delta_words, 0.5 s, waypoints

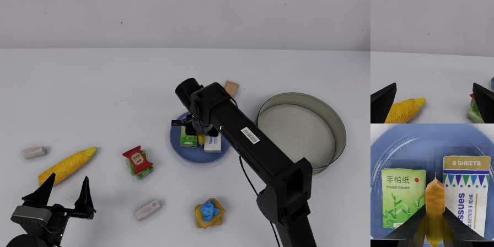R 50 730 411, 2 97 24, 100 -1 -6, 15. L -281 645 229, 13 -1 99, 99 -9 -13, 88. Camera 788, 0 86 52, 100 0 0

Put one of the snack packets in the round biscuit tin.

R left 2 up 60 near 16 tipaway 1 close 4
